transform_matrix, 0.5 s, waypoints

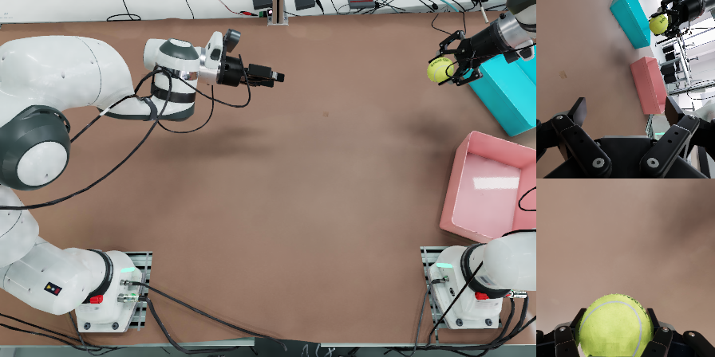R 541 -453 229, 2 54 -84, -91 -33 -24, 68. L 508 6 251, -1 -94 -34, -43 -31 85, 88. Camera -49 28 1024, 33 2 -95, -1 -100 -2
right matrix: 0.404 -0.914 0.024 0.541 -0.775 -0.328 0.540 -0.453 -0.486 -0.237 -0.841 0.229; gripper: 0.068
left matrix: 0.904 -0.428 -0.010 0.508 -0.156 -0.307 -0.939 0.006 0.399 0.850 -0.344 0.251; gripper: 0.088

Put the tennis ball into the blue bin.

right matrix: 0.414 -0.910 -0.004 0.569 -0.901 -0.411 0.136 -0.672 -0.125 -0.052 -0.991 0.218; gripper: 0.028
left matrix: 0.904 -0.428 -0.010 0.510 -0.156 -0.307 -0.939 0.005 0.399 0.850 -0.344 0.250
